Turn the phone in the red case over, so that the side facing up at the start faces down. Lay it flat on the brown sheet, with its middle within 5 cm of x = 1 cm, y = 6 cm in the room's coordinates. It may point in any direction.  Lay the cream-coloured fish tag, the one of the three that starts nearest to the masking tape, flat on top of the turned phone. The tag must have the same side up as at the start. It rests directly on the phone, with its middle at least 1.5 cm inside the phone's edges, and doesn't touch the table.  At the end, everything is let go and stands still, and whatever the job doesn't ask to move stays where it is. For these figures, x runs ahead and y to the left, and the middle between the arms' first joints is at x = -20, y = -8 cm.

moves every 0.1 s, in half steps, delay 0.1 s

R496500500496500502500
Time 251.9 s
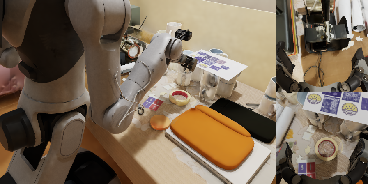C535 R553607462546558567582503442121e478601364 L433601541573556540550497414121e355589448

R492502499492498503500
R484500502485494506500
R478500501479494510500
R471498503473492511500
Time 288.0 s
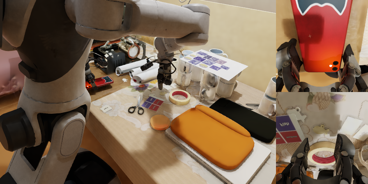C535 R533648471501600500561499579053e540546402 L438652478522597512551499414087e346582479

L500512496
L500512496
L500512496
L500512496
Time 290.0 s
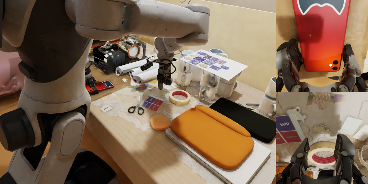C535 R533648471501600500561499579053e540546402 L438658478523597512551499414096e347583477

L498502500
hold
hold
L500488500
L500476500
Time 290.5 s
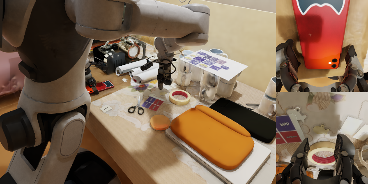C535 R533648471501600500561499579053e540546402 L438657478522597512551499414097e347583478

L504452504
L507436509
L515436512
L517444512
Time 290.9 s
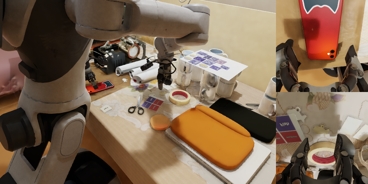C535 R533648471501600500561499579053e540546402 L439647479522597511551499414097e347582480

L511468509
L505488507
hold
hold
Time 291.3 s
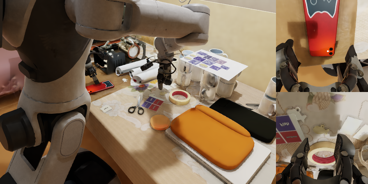C535 R533648471501600500561499579053e540546402 L440643480523597512551499414097e349582481

hold
R502504496
R505508493500498502500
R505510491
R507508491
R503510494
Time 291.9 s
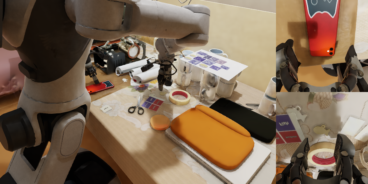C535 R534649470500600500560500580053e540547402 L440643480523597512551499414097e348582482

R502514498
R502514498
R500512500
R500512500
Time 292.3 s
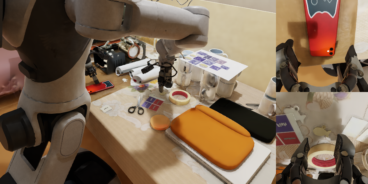C535 R534652469500600500560500580053e540548402 L440643480523597512551499414097e348582482

R500512500
R500512498
R500514500
R500512500
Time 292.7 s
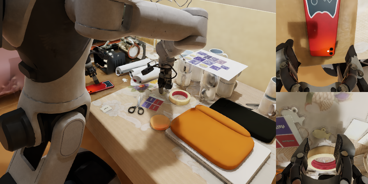C535 R534654469500600500560500580053e539549403 L440643480523597512551499414097e348582482

R498510500
R500508500
R500506500
R500506500
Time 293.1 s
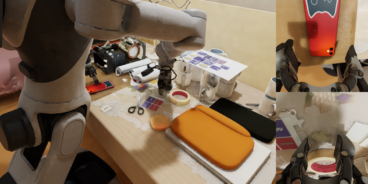C535 R534656469500600500560500580053e539550403 L440643480523597512551499414097e348582482

R500506500
R500508498
R500506498
R500506500
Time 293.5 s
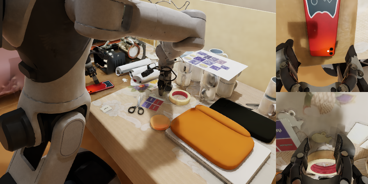C535 R534656469500600500560500580053e538551403 L440643480523597512551499414097e348582482

R500500500
hold
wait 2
R500502500500500500495
R500502500500500500495
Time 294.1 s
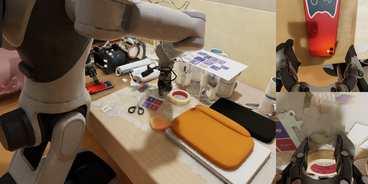C535 R534656469500600500560500580052e538551403 L440643480523597512551499414097e348582482

R500502500500500500490
R500502500500500500490
R502502500500500500490
R502502498500500500490
